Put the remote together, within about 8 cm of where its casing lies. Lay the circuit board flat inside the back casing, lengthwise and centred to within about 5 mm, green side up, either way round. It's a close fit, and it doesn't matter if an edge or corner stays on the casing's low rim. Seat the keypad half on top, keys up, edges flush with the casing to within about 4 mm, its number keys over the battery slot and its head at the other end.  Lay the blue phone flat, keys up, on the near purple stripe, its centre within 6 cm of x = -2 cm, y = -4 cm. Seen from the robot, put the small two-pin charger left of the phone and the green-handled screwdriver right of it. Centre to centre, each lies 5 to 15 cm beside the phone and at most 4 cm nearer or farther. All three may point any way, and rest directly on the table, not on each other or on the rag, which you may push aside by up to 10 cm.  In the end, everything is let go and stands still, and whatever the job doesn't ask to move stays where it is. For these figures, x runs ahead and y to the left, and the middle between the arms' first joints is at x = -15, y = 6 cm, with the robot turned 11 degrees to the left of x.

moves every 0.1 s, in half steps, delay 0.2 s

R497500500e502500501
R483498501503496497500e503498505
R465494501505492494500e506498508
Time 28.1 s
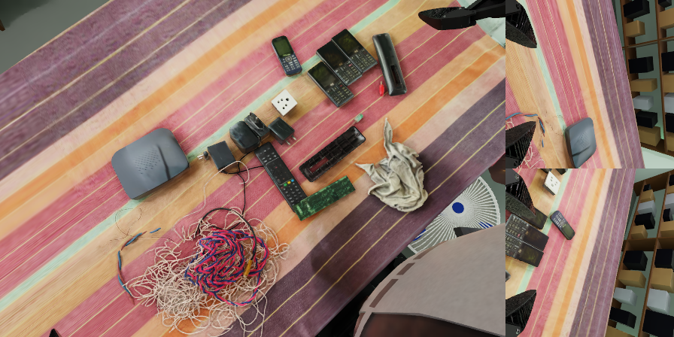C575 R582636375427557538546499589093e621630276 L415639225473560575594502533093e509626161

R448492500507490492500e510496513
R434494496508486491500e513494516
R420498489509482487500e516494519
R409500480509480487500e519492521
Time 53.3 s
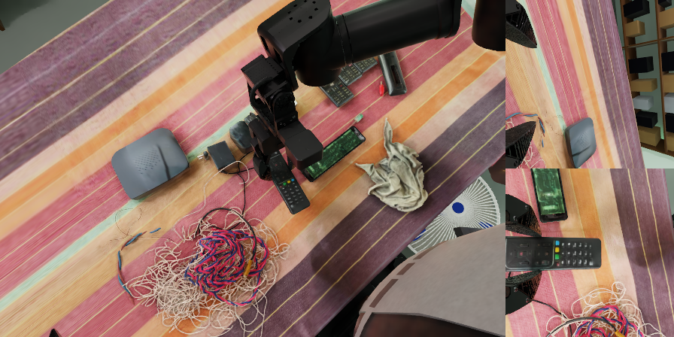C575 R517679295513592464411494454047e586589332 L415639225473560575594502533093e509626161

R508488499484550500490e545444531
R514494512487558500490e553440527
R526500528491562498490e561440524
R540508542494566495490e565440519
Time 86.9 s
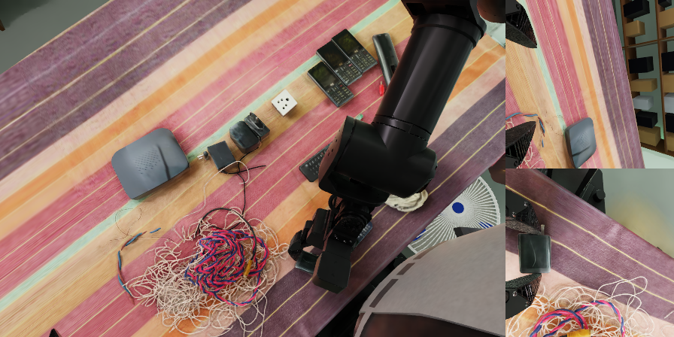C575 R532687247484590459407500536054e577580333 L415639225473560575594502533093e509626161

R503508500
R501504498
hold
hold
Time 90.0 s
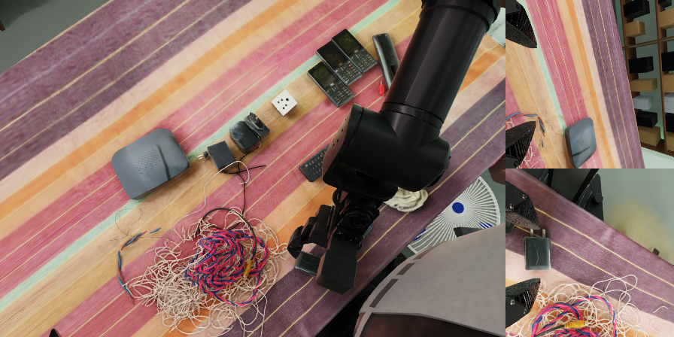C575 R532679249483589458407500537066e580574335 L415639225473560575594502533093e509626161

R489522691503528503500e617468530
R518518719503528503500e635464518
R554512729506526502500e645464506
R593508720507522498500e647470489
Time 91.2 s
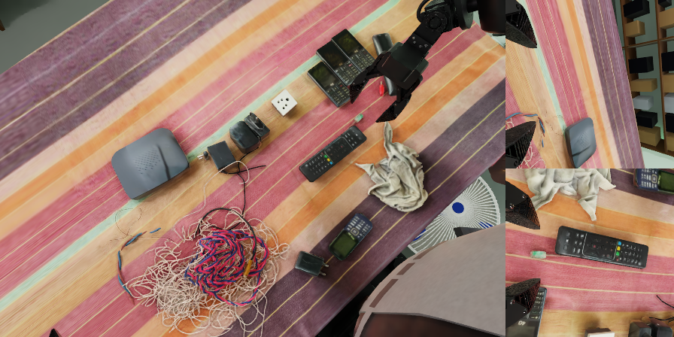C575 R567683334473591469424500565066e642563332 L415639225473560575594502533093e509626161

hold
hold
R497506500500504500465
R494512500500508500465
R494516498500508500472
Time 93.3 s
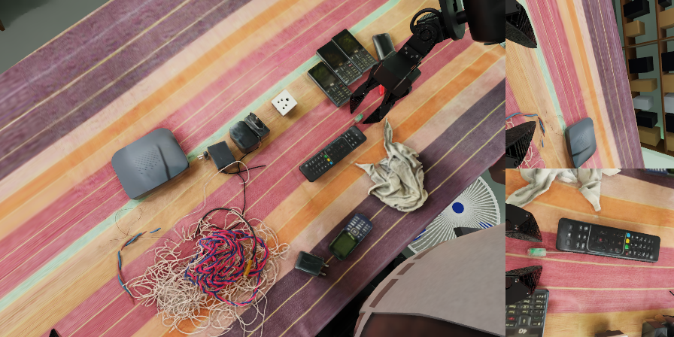C575 R566691334471591471428499569032e638565334 L415639225473560575594502533093e509626161

hold
hold
hold
hold
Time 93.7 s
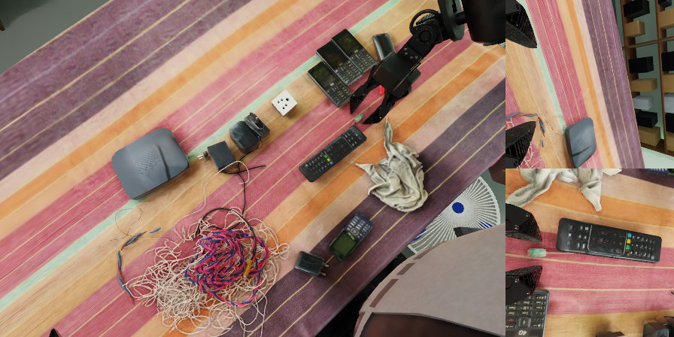C575 R566691334471591471428499569032e637565334 L415639225473560575594502533093e509626161

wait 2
R500500500500502500468
R500500500500502500468
R501500498500500500477
R501500498500500500489
R501500498500500500489
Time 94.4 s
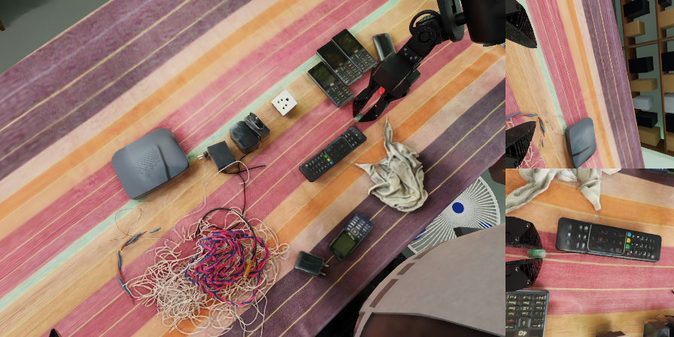C575 R566691334471591471428499570011e637565335 L415639225473560575594502533093e509626161

R501500498500500500489
R495498506
R491496513
R490488515
R491482511
R492474506
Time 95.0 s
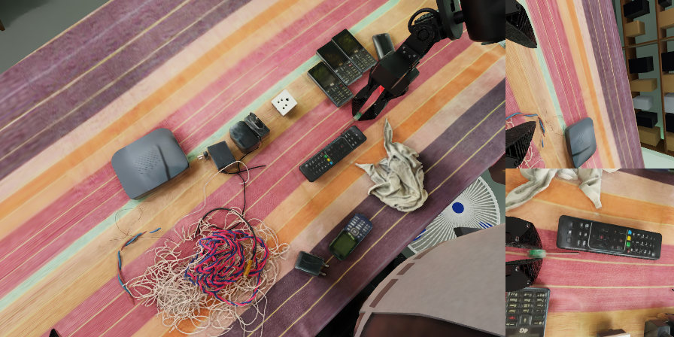C575 R566691335471591471428500570011e637565335 L415639225473560575594502533093e509626161

R495468503
R495466503
R493466505
R495476503
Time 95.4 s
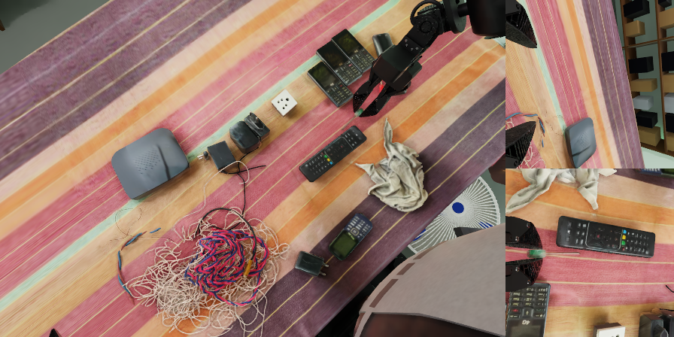C575 R565686336472591471429500570011e639564334 L415639225473560575594502533093e509626161

R495476503
R497472503
R493466505
R495466503
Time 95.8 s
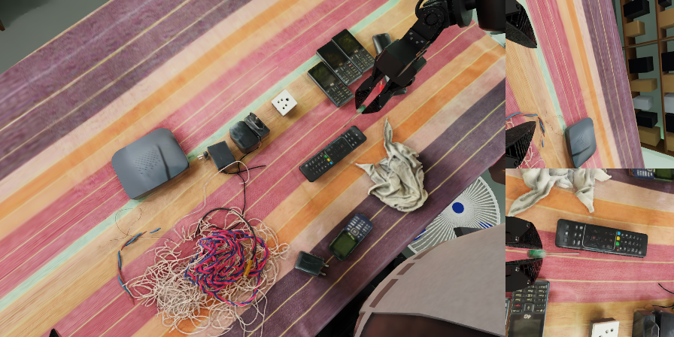C575 R565682336472591471429500570011e642562332 L415639225473560575594502533093e509626161

R495474503
R496488505
R496496505
R497496503
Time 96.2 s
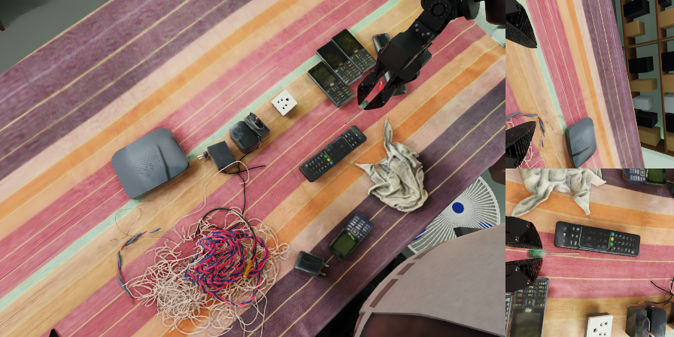C575 R565677336471591471429500570011e645561331 L415639225473560575594502533093e509626161

R497496503
R497496503
R497496503
R497496503
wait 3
R497502479498490499490e493500505
R492506424498466496490e477500514
R491510355500438494490e455498525
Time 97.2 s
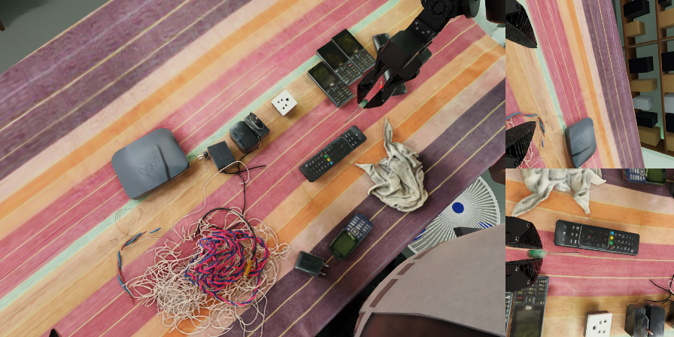C575 R564676336472591471428499569011e644561331 L415639225473560575594502533093e509626161

R506506307497416495490e439498531
R527494288495404496490e429498531
R546484299496404499490e426498528
R559476324496414502490e429498524
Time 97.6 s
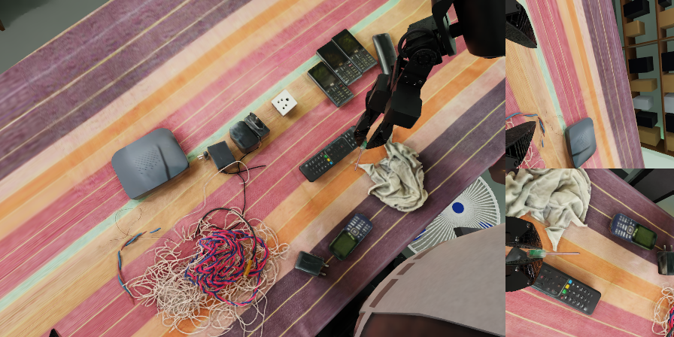C575 R564677306491592462404502527011e635561336 L415639225473560575594502533093e509626161

R558474365495432503490e443498517
R542480417496458502490e464500508
R519492466497484500490e485500503
R508498491
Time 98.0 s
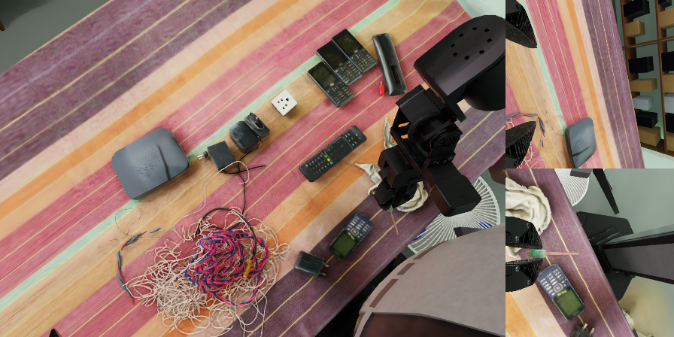C575 R574673275511592462404500472011e623560340 L415639225473560575594502533093e509626161

R504502498
hold
hold
hold
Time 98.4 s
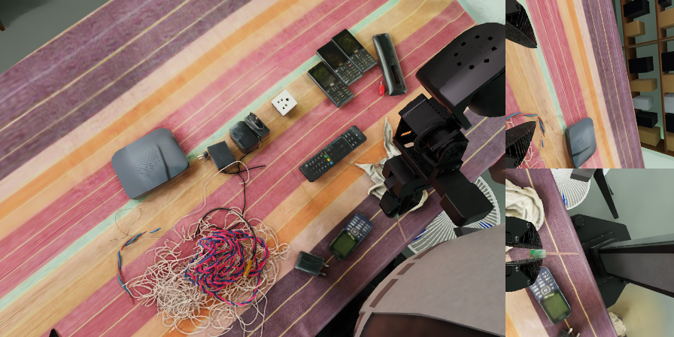C575 R575672273513591461405499468011e621560340 L415639225473560575594502533093e509626161

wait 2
R501512498
R501524498
R501530498
R501530498
R502528501
R500524503
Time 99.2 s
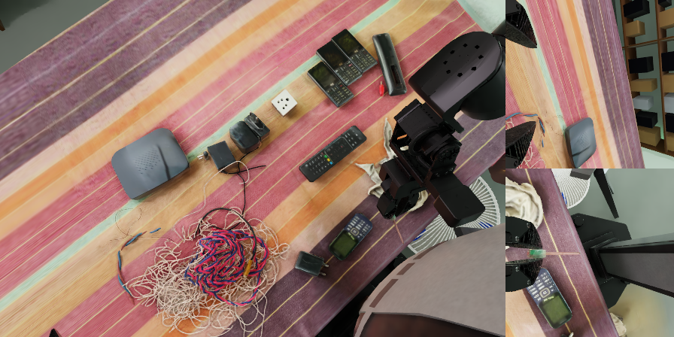C575 R576677273513591461405500468011e618562341 L415639225473560575594502533093e509626161

R500522500
R498514499
R499512502
R496514502
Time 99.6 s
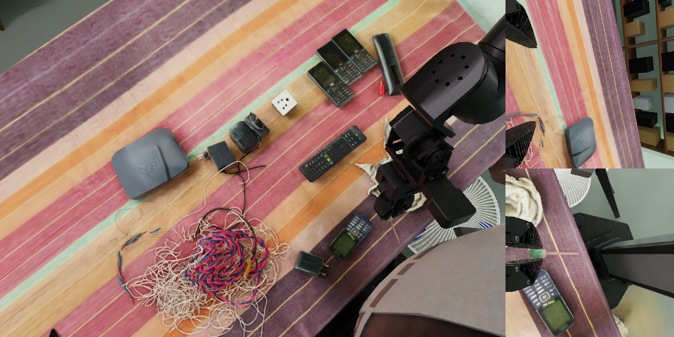C575 R576681272513591461405500468011e616565341 L415639225473560575594502533093e509626161

R497516500
R497516500
R497514503
R497512503
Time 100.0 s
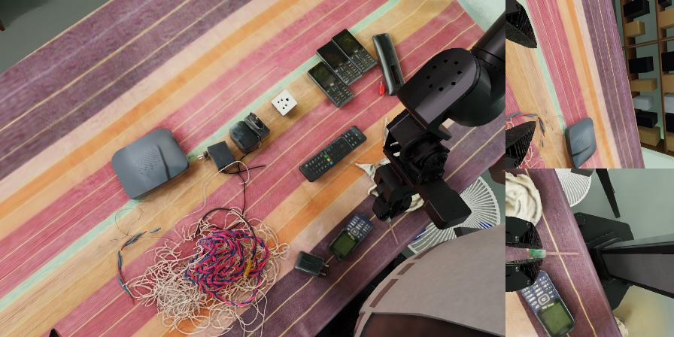C575 R576684272513591461405500468011e614566341 L415639225473560575594502533093e509626161

R496510502
R497510500
R497510500
R497508500
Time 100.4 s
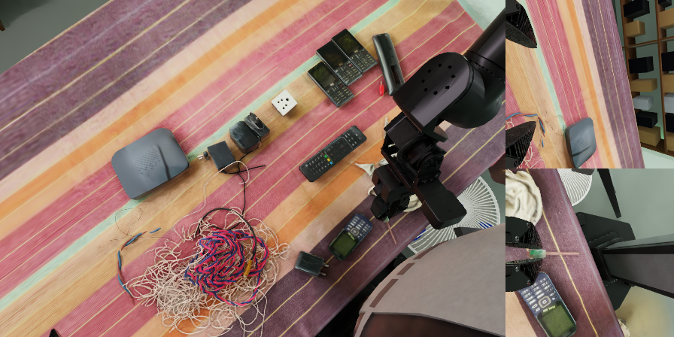C575 R576687273513591461405500468011e613568341 L415639225473560575594502533093e509626161

R496508502
R496508502
R496510502
R497510500
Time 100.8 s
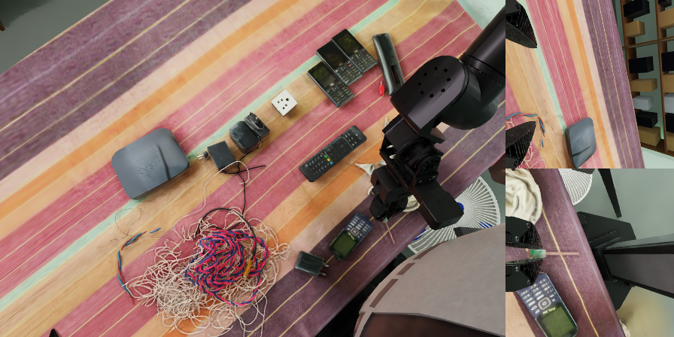C575 R576688273513591461405500468011e612569341 L415639225473560575594502533093e509626161

R497508500
R497508500
R496508502
R496506502
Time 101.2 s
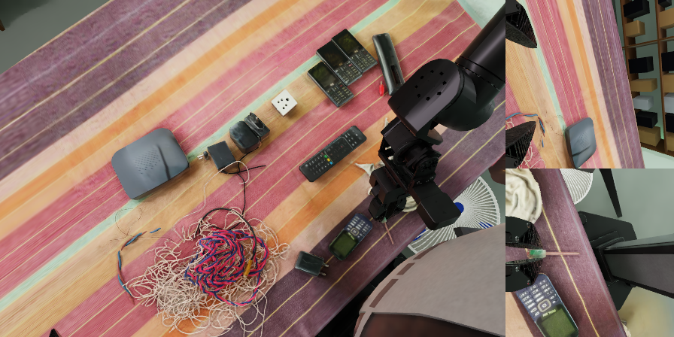C575 R576690273513591461405500468011e611570341 L415639225473560575594502533093e509626161

R497502500
hold
hold
hold
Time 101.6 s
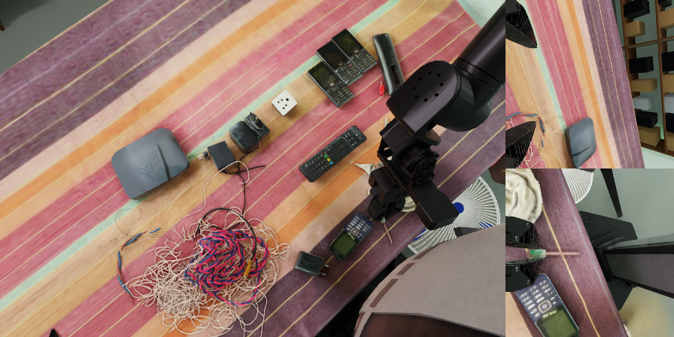C575 R576691273513591461405500468011e611570341 L415639225473560575594502533093e509626161

hold
hold
hold
R497500500500500500514
R497500500500500500511
R499500502500500500509
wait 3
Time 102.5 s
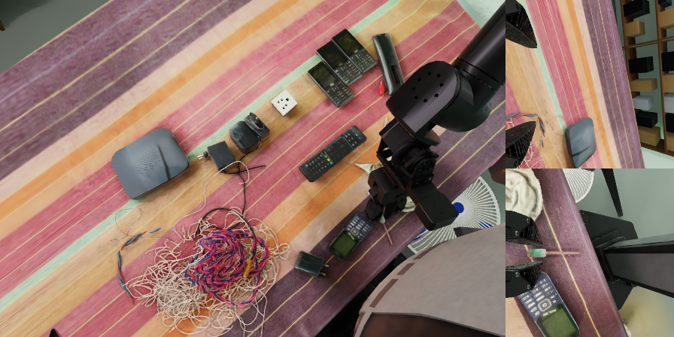C575 R576691273513591461405500468021e611570341 L415639225473560575594502533093e509626161

hold
R500488500
R500476500
R502470501
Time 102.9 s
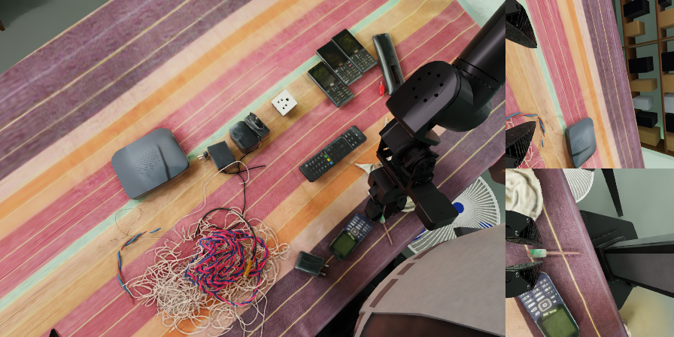C575 R575691273513591461405500468021e611570341 L415639225473560575594502533093e509626161

R502470501
R503470500
R503470500
R503474500
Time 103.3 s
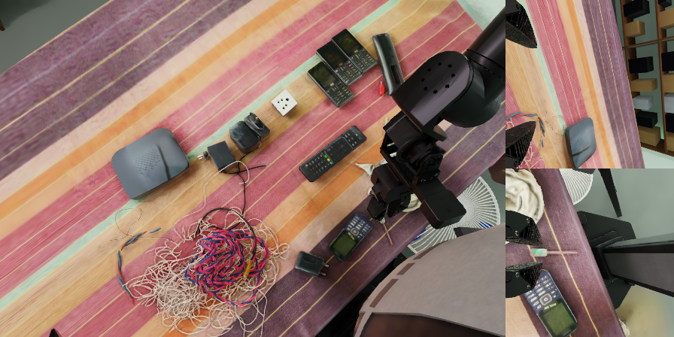C575 R575685273513591461405499468021e614567341 L415639225473560575594502533093e509626161

R503474500
R503472500
R501470498
R501470498
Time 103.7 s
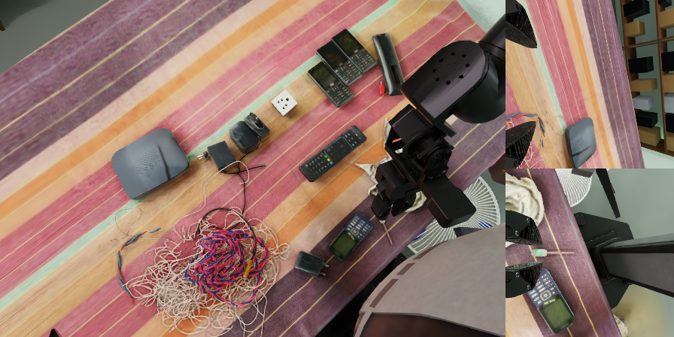C575 R575680273513591461405499468021e617564341 L415639225473560575594502533093e509626161

R503470500
R503470500
R503474500
R501486498
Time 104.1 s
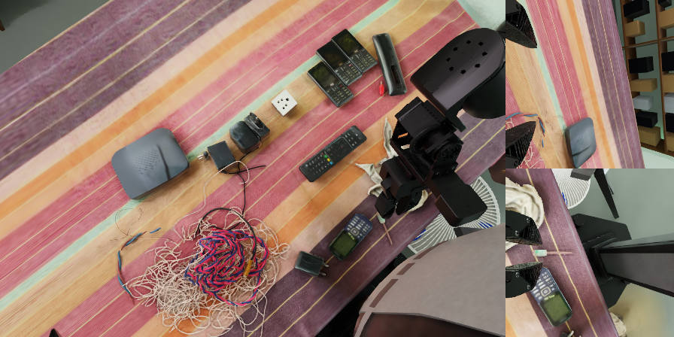C575 R575673273513591461405500468021e620561341 L415639225473560575594502533093e509626161

R501496498
R504498498
hold
hold
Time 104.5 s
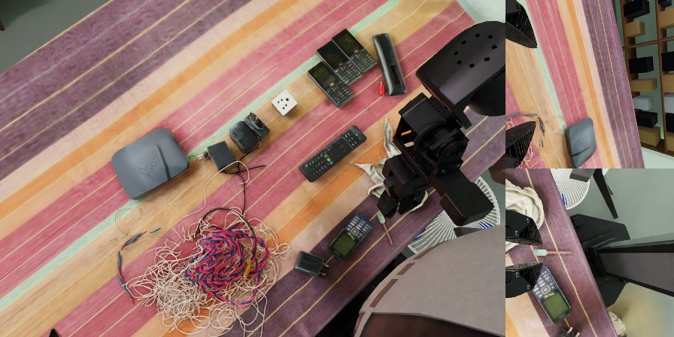C575 R575671273513591461405499468021e621560340 L415639225473560575594502533093e509626161

hold
hold
hold
hold
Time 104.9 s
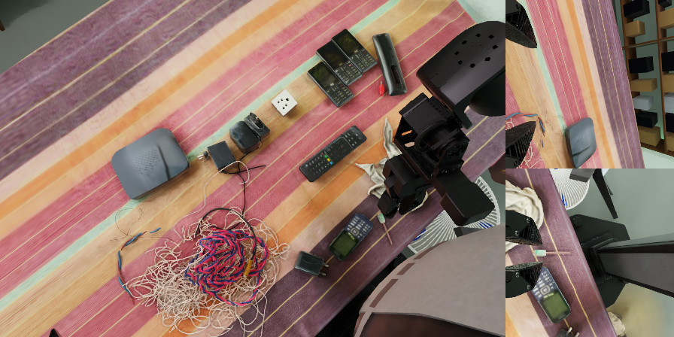C575 R575671273513591461405500468021e621560340 L415639225473560575594502533093e509626161

hold
hold
hold
hold
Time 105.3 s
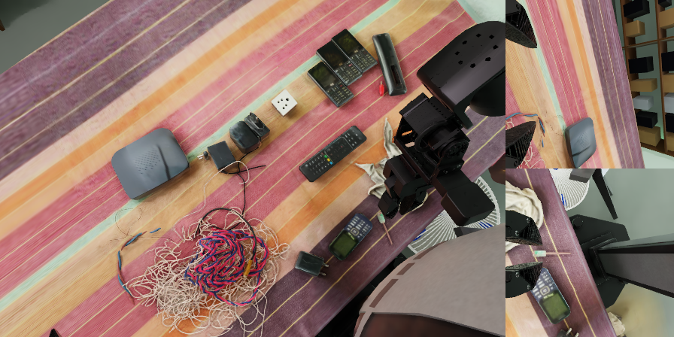C575 R576671273513591461405500468021e622560340 L415639225473560575594502533093e509626161

hold
hold
hold
hold
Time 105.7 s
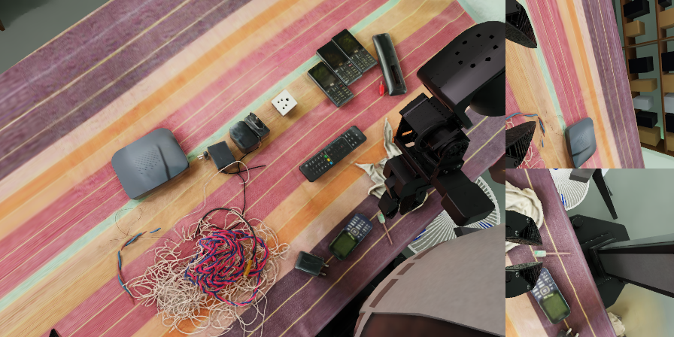C575 R576671273513591461405500468021e622560340 L415639225473560575594502533093e509626161

done
